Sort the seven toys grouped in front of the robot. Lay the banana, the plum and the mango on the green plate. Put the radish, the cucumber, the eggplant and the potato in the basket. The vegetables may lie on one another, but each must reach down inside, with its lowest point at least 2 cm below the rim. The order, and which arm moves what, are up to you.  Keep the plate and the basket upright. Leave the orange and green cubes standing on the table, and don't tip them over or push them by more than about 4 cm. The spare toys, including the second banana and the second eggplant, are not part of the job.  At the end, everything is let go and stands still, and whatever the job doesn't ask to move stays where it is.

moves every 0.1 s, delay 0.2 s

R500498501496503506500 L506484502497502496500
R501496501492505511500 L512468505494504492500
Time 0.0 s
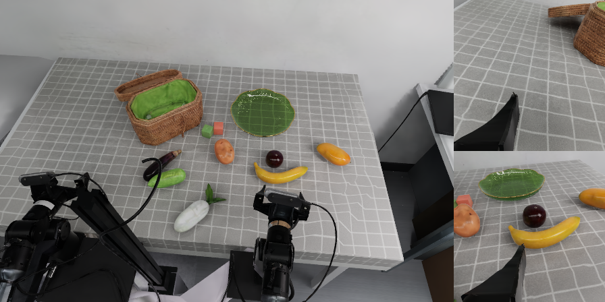C556 R539696348520538590597502477100 L380699361501543590599487505099

R502494505487510519500 L523447514489505488500
R503492508484513524500 L529436522485506485500
R503494512482517526460 L538437532483506485500
R503496516481518527460 L545443538481506485500
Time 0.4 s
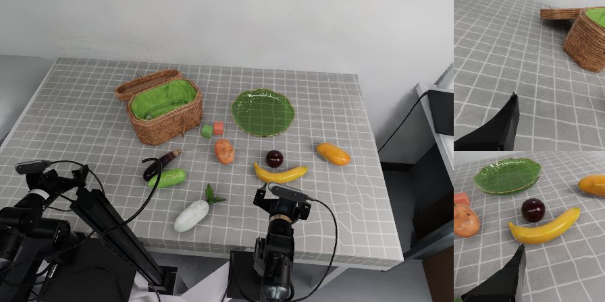C556 R540695349520553582594514468100 L385685365509552585598479502099

R504500519480521526462 L552454543480504487500
R505503522479522523482 L555462546480502490500
R506508524478523521494 L561474546481502492500
R506512526478523520500 L565483545481501493500
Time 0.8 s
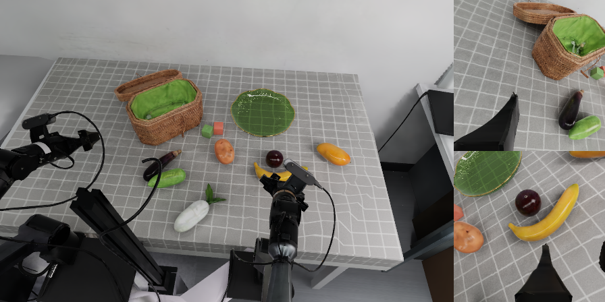C556 R540695354517573566579531447051 L399669377523564573594465502099

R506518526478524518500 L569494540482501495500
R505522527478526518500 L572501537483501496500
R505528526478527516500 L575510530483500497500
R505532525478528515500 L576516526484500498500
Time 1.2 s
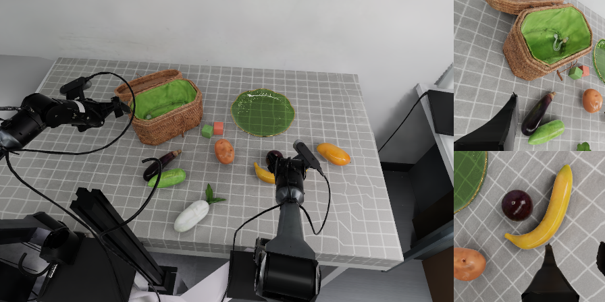C556 R542699362512590542556528422048 L420664393528577557591460508099

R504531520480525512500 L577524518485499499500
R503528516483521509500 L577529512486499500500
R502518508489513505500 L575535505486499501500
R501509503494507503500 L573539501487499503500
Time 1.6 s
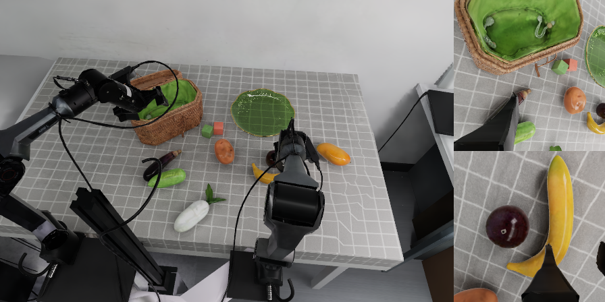C556 R543709370506599516527514405048 L446670402530585543591460515099

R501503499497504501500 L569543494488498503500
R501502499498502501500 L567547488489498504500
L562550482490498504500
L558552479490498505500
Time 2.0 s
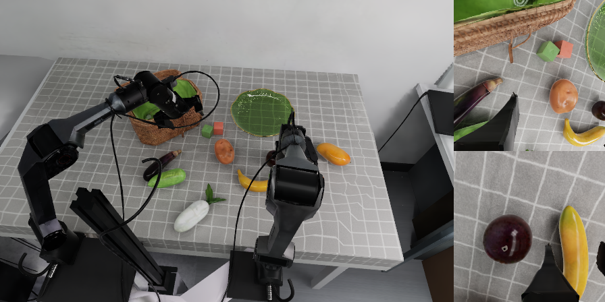C556 R544712372504599510520509402048 L470684403527591531591466522099

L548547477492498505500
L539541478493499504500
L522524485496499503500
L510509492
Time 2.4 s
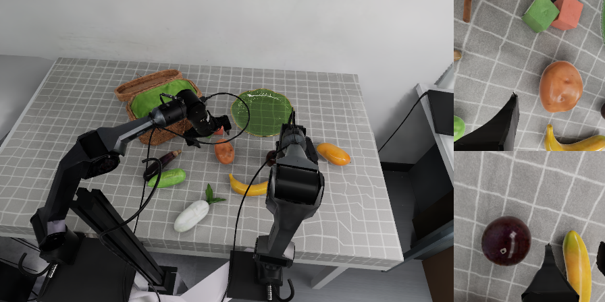C556 R544713372504600508519507402048 L489701397522595522592473527099

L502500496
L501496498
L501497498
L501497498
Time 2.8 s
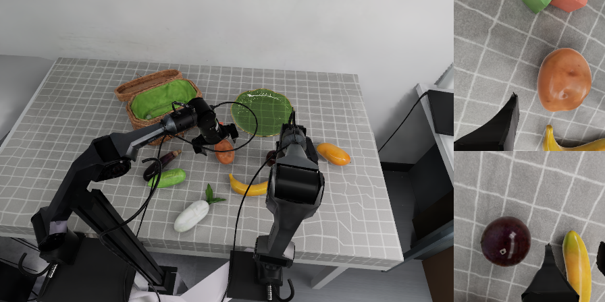C556 R544713372504600508518507402048 L492706395520596519593475528099

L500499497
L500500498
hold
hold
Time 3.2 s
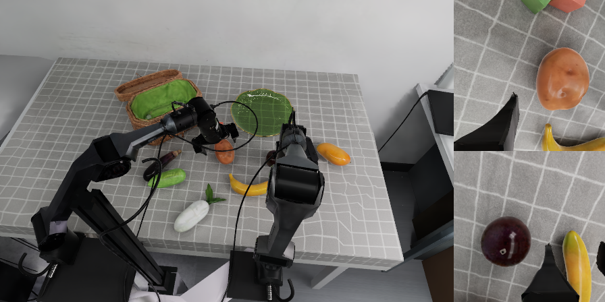C556 R544713372504600508518507402048 L492706394520596520593475528099

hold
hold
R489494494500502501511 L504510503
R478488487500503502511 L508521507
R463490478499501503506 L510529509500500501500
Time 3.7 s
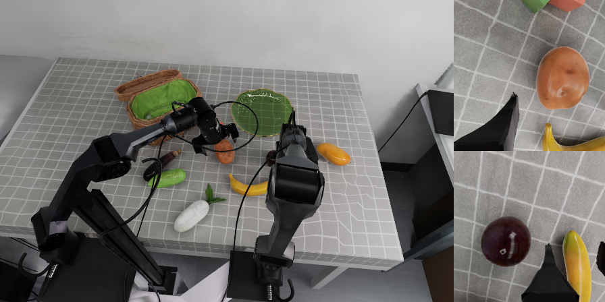C556 R544713372504600508518507402051 L493706394520596520593475528099

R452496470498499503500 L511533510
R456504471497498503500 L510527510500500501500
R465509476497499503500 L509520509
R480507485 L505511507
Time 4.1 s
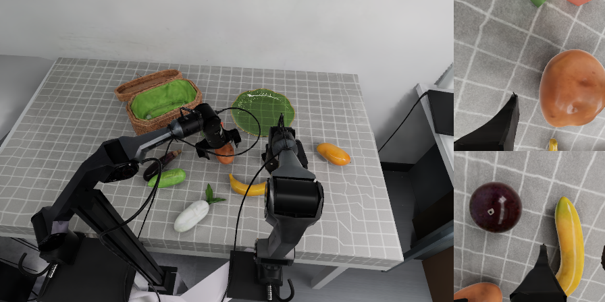C556 R532710366501600507518507402058 L495715396517597518593478528099

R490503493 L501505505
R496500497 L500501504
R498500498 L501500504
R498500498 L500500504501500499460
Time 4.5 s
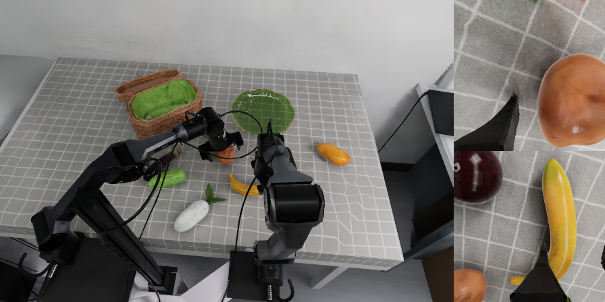C556 R526712361499600503518504402058 L496719397517597518593478528099

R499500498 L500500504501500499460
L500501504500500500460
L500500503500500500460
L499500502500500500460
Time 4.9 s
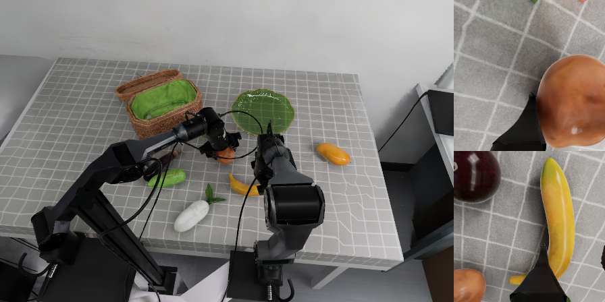C556 R526712361499600504518504402058 L497719397517597519593478528065

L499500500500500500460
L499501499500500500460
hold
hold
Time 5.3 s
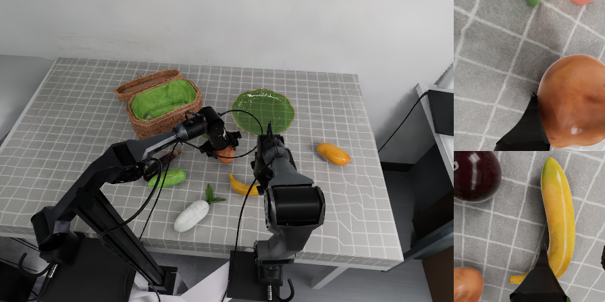C556 R526712361499600504518505402058 L497719398518597519593477529063

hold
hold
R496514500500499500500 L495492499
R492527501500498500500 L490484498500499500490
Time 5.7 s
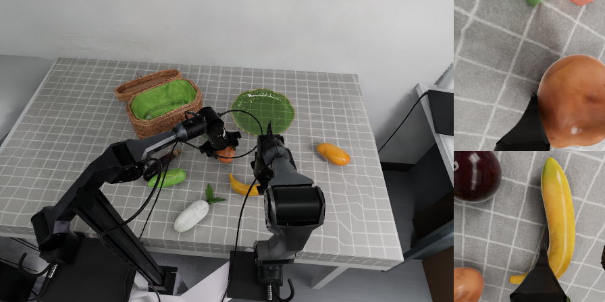C556 R526712361499600504518505402058 L497719398518597519593477529063

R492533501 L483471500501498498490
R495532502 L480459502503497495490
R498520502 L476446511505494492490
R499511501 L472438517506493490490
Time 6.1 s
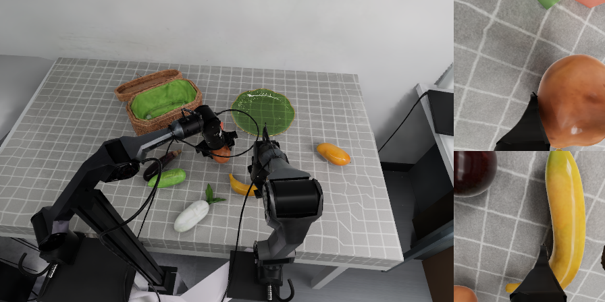C556 R524719361499600505520505402058 L492716396516597518593479530063

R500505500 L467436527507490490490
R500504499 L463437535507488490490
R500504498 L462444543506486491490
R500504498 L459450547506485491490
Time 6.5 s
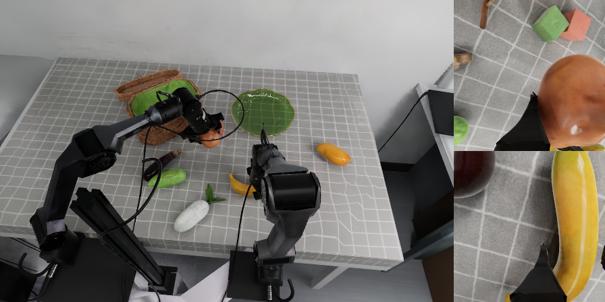C556 R523722362499600506520506402058 L482697402522594525589470535063

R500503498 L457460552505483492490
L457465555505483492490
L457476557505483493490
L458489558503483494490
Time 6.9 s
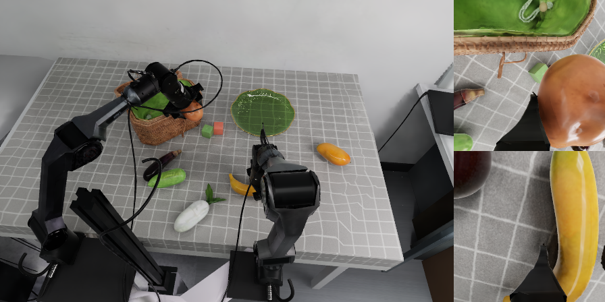C556 R523723361499600505520505402058 L468683419524590536579460547063

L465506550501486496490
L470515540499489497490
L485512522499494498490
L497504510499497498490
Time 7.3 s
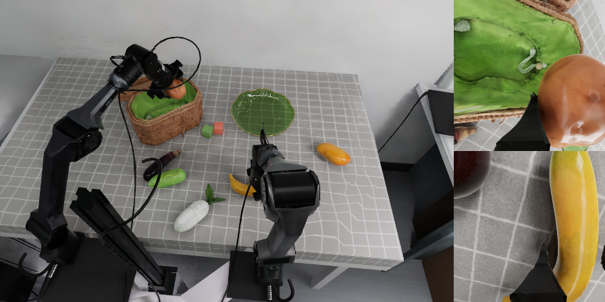C556 R523723361499600505520505402058 L453680438520587544567455559063

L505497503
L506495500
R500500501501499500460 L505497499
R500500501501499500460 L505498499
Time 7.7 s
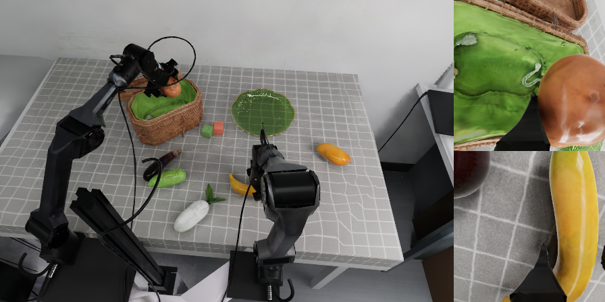C556 R523723361499600505520505402058 L449683442518588544564456563063

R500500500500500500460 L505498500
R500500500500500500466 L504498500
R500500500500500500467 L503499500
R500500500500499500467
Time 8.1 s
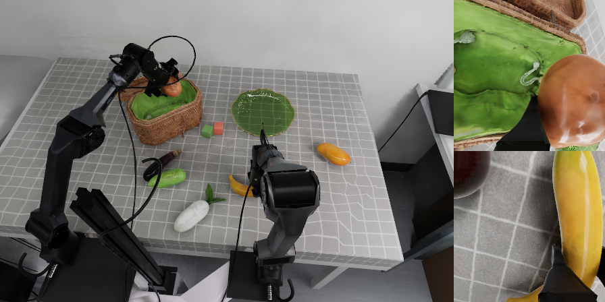C556 R523723361499600505520505402034 L450682442520588544563455563063

hold
hold
hold
hold
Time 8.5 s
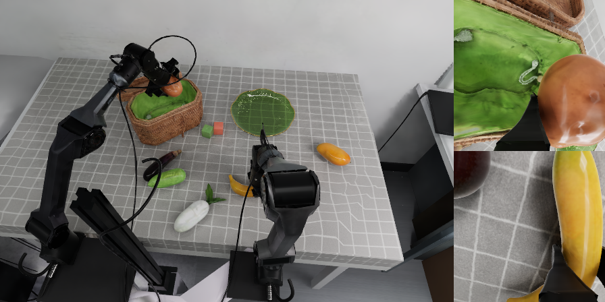C556 R523723361499600505520505402034 L450682442520588544563454563063

hold
R501488501 L501509501
R501476501501500500490 L502518503
R502460513502502500490 L504527504499500501490
R503450524504504500490 L505529506499501501490
R507449546505506500490 L505530506
R511451561506508500490 L504535506499501502490
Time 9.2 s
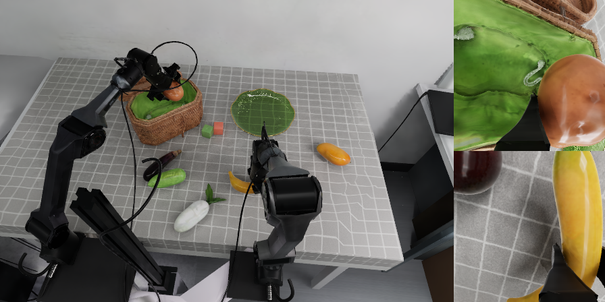C556 R523716363498600506520506402034 L451688442519589542564456563063

R513461573506509500490 L504536507498500502490
R514470577505509500490 L504535507
R514480580505508500490 L503535507499500501490
R514486581505507500490 L503533507499500501490
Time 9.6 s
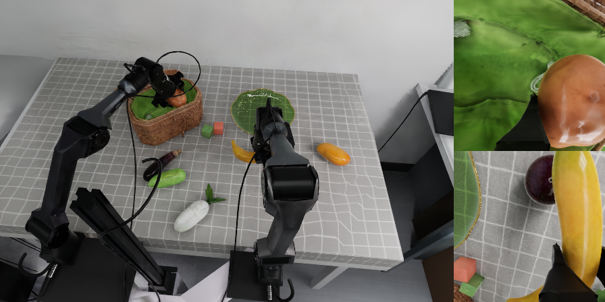C556 R525701388498599514512515402034 L452701444518590539565460564063

R513493582505506500490 L503531507
R513497581505506500490 L502528506499500501490
R512502569504505500490 L502521505
R511506556503504500490 L501515505500500501490
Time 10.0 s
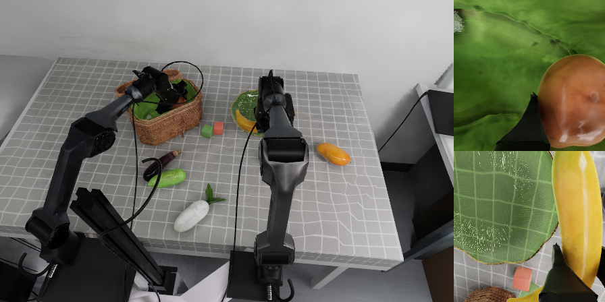C556 R528699413499598520507520402034 L453710445517591537565462565063

R509503531502503500490 L501508504
R507499513 L501504503
R505495503 L500500502501500500518
R505493501 L500499502501500500518
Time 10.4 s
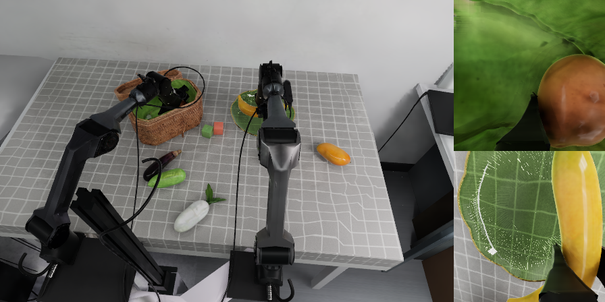C556 R530703430499597522505522403034 L454716445516592536566463566063

R505493501 L500498503501500500514
R504495500 L500498503
R503496500 L499500501
R501497500 L498501500
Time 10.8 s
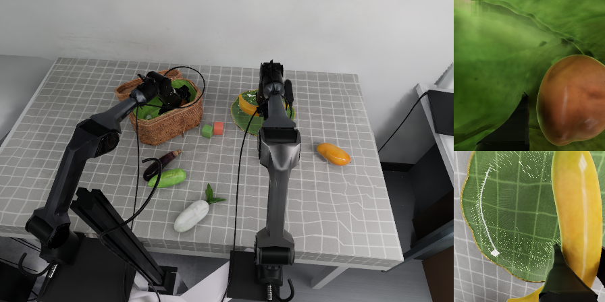C556 R531702431499597523504523403034 L454715446516592536566462565079

R501497500 L498502500
R500498500 L498502500
L498501500
L499501500
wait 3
R500514501497500500490 L498490498501500500500
R499529502494499500490 L497479497502500499500
R499543503492499500490 L496462494503500498500
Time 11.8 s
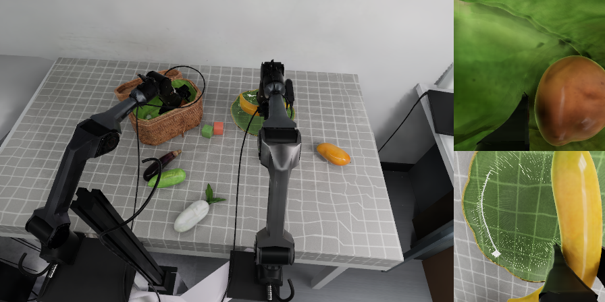C556 R531702431499597523503523403034 L454715446516592537566462565079

R498553503490499500490 L496445493504500497500
R498547502491499500490 L493431486505507501500
R498537502493499500490 L491424479505514504500
R498521501496499500490 L491432464505526510500
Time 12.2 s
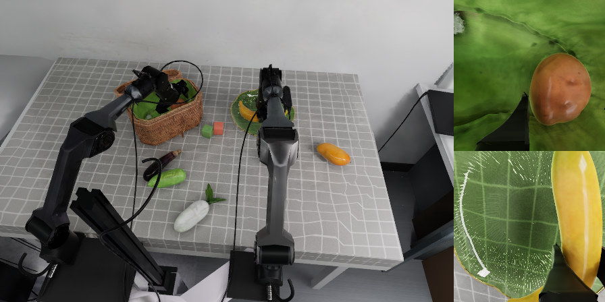C556 R531713432499599516503516401034 L452706444517591538566461564079

R498511500 L492442451505535513500
R498506500 L495464440504541515487
R498505500 L497482435503543516487
R498505500 L500496434502543515493
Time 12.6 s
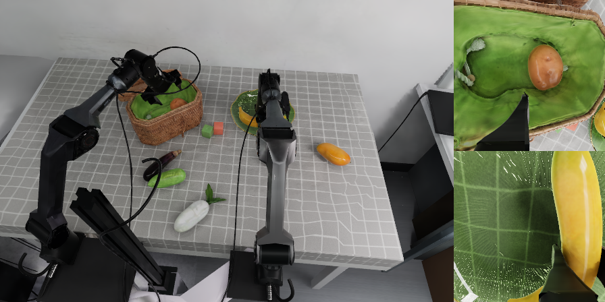C556 R531719432499599512503512401034 L448685433517591538585467542076

R498506499 L502503436503543514500
R498506499 L504509438503544512500
R498504499 L504513439503544511500
R499503499 L505519441503544510500
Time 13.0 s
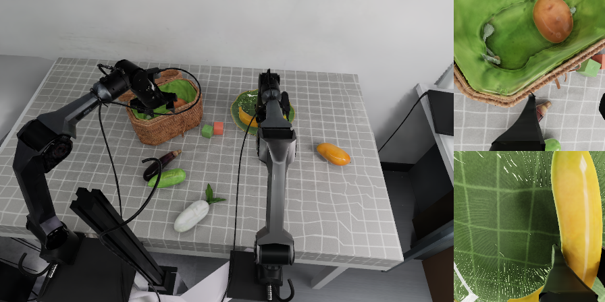C556 R531720432499599512503512401034 L446685411516594529599484496067

L506522442503544509500
L508526445502544508500
L508528447502544508500
L509531451501544508500
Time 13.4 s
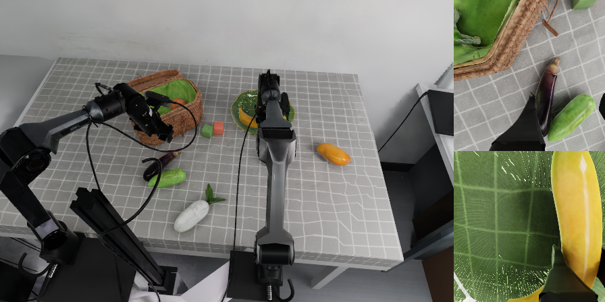C556 R531721432499599511503511401033 L446694389515597520583499444067

L509533453501544508500
L509531465500538506500
L509527475500533505500
L508516487500520502500
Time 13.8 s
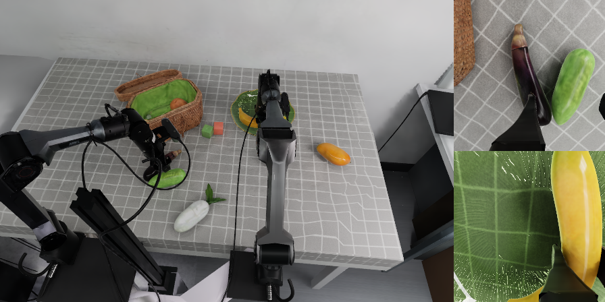C556 R531721432499599511503511401033 L447704375512598513551505414067

L506508493499510500500
R500500500500500500514 L505503496
R500500500500500500513 L504501497
R500500500500500500511 L504501498
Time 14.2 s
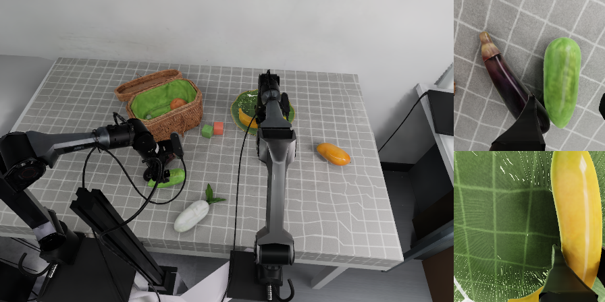C556 R531721432499599511503511401034 L448709371511599510530506405067

L503501498
L503501499
L502501499
hold
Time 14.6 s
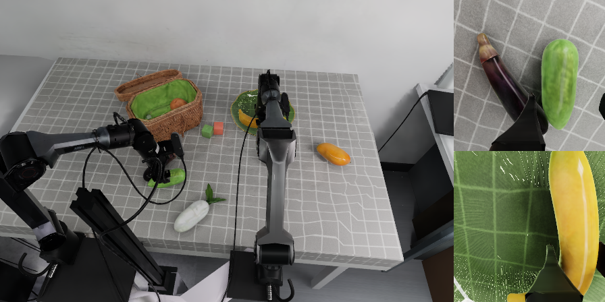C556 R531721432499599511503511401045 L448709371512599509530505405067

hold
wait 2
L503516502500498500500
L507532505500497499500
L508537505
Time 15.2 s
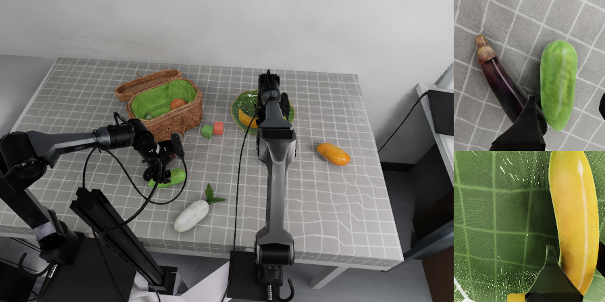C556 R531721432499599511503511401045 L449709371513599509530505405067

L507533504
L504518503
L503507502
L501502501
